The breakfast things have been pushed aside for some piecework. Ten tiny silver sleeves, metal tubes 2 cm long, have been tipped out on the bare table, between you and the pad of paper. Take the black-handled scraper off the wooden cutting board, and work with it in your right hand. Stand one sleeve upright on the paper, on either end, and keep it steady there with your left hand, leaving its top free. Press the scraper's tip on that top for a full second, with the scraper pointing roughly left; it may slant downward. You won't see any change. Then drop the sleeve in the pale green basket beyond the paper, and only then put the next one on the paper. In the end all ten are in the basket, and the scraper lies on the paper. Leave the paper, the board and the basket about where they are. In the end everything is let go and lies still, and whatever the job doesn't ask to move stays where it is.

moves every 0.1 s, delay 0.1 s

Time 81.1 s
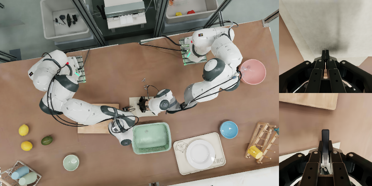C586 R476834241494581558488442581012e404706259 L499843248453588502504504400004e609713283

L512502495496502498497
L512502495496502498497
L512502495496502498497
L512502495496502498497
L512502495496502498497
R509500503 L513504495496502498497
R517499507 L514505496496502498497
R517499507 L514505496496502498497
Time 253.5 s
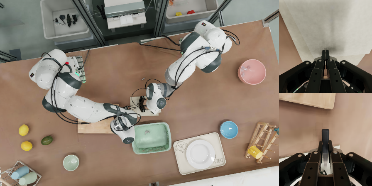C586 R477835242490582557488442581013e407707262 L500842248460592499504500400004e578700309

R497500501 L510506502
R497501501 L510506502
R497501501 L510506502
R498501500 L510506502
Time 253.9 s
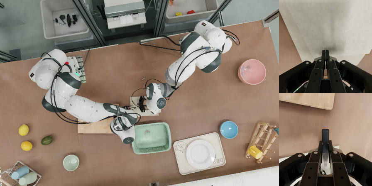C586 R476835243490582557488442581013e407706262 L500842248460592499504500400004e578700309

L510506502
L510506502
L510506502
L510506502
L510506502
L510506502
L510506502
L510506502
L510506502
L510506502
R510500502 L510507503
R518499505 L511508503
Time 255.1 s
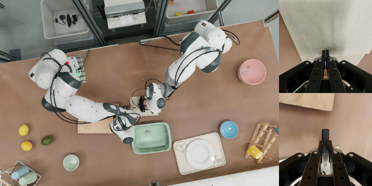C586 R476835243490582557488442581013e407706262 L500842248460592499504500400004e578700309

R518499505 L511509503
R523498504 L511508503
R524499503 L511508503
R524500501 L511508503
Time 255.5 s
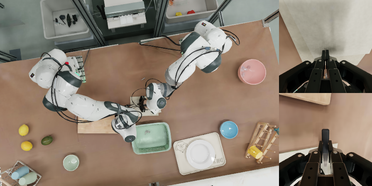C586 R479834245489582556488443582013e408706263 L500842248460592499504500400004e578700309

R522501501 L511508503
R519505501 L511508503
R518508501 L511508503
R515508501 L511508503
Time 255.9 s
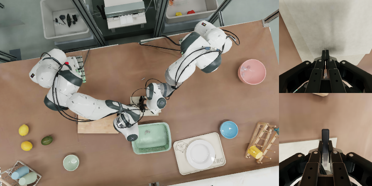C586 R483833245490583554487445582013e409707264 L500842248460592499504500400004e578700309

R513510501503500500490 L511508503
R511510501 L511508503
R509511500 L511508503
R509511500 L511508503
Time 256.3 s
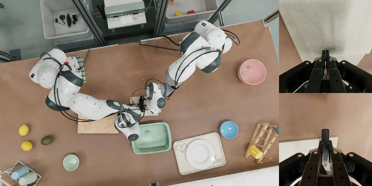C586 R483834246489583555488444582013e410708264 L500842248460592499504500400004e578700309

R509509499 L511508503
R510508499 L511508503
R511506498 L511508503
R511506498 L511508503
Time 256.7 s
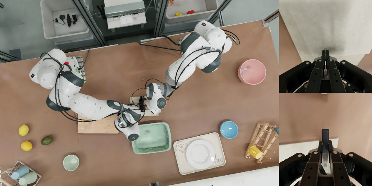C586 R483835246489583555488444582013e410708263 L500842248460592499504500400004e578700309

R511506498 L511508503
R511506498 L511508503
R510505499 L511508503
R507504499 L511508503
R503501500 L511508503
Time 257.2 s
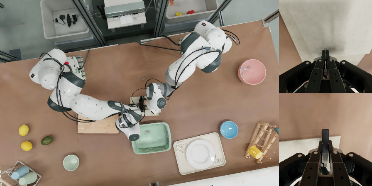C586 R485837246490583555487444582013e411710262 L500842248460592499504500400004e578700309

L511508503
R499497500 L511508503
R499497501 L511508503
R499497501 L511508503
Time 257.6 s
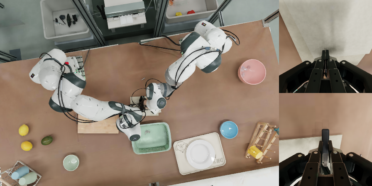C586 R486837246490582556487443581013e412711262 L500842248460592499504500400004e578700309

R499497501 L511508503
R499497501 L511508503
R499498501 L511508503
R498498501 L511508503
R498499501 L511508503
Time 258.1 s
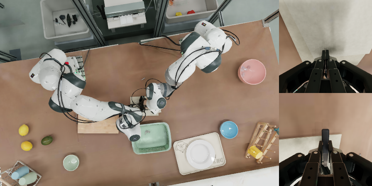C586 R486837246490582557487442581013e412711261 L500842248460592499504500400004e578700309

R498499500 L511508503
L511508503
L511508503
L511508503
L511508503
R500501500 L511508503
R501503500 L511508503
R502504500 L511508503
R503506499 L511508503
R503506499 L511508503
R503506499 L511508503
R502506499 L511508503
R501506499 L511508503
R501506499 L511508503
R501505498 L511508503
R501504498 L511508503
R501504498 L510508503
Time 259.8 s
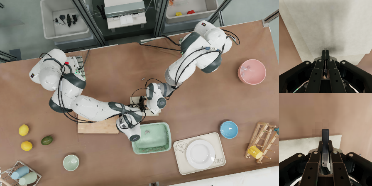C586 R486838246490582557488442581013e412712261 L500842248460592498504500400004e578700309

R501503498 L510508503
R501503498 L510508503
R501503498 L510508503
R501503498 L510508503
R501503498 L510508503
R501503498 L510508503
R501503498 L510508503
R501503498 L510508503
R501503498 L510508503
R501503498 L510508503
R501503498 L510508503
R501503498 L510508503
R501503498 L510508503
R501503498 L510508503
R497496497 L510504502
R493489497 L509499502
R482484494 L512487502500503500497
R470479491 L516475501499505500497
R458477490 L520466491499507501497
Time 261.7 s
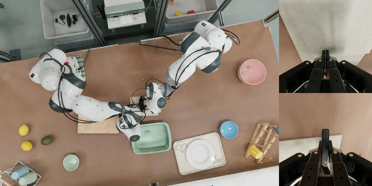C586 R485837244490582557488442581012e411711261 L500842247460592498503499400004e579699309

R449476492 L524457482498508502497
R448477497 L525455479499509502497
R459480503 L526457474498509502497
R471484508 L525461470498509502497
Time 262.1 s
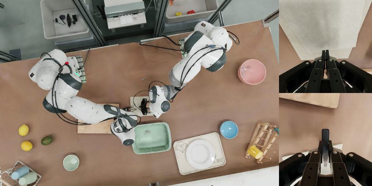C586 R475834239491582557488442581013e407707261 L505833240457590499498497400004e583697309

R480487510 L523465466498510502497
R485489510 L516473475499508501497
R486490509 L515474473499508501497
R487490508 L515473471499508501497
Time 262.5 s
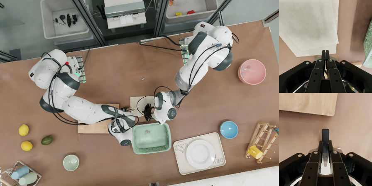C586 R473833240491582557488442581013e405705261 L510827232455589499493496400004e588695308

R488490507 L516470466498509501497
R490492506 L514475472498508501497
R493496503 L515478469498508501497
R496500501 L514482466498508501497
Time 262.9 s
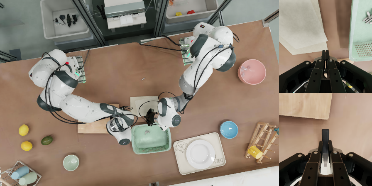C586 R471831242490582557487442581013e403702263 L513821223453588500488494401004e590695306

R499503499 L515483459498509501497
R500505497 L512487467499508500497
R502505497 L511493463499508500497
R502504497 L510497460499508501497
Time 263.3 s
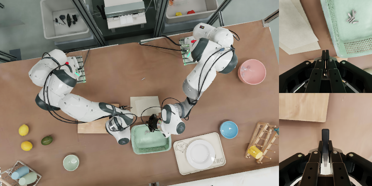C586 R470830242490582557487442581013e403701264 L516817212451587501482492402004e592698302

R503504498 L510498454498509501497
R502504498 L509499462498507500497
R502503498 L509506462498507500497
R502503498 L508513462498508500497
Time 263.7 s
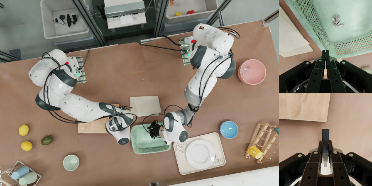C586 R470830242490582557487443581013e403701264 L518817202449586502479490403004e593703296

R502502498 L508515465498509500497
R502501498 L508524467498509501497
R502500498 L507531471498508501497
R502499498 L506527478499507501497
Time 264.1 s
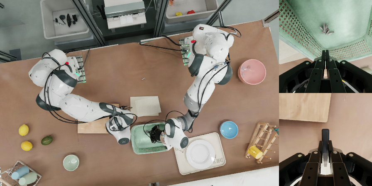C586 R470831242490582557487443581013e403702264 L520825192448585503473487405004e592712289

R501499498 L503515486487525501497
L501502491475544502497
L501492494466557503514
L502487495462562503512
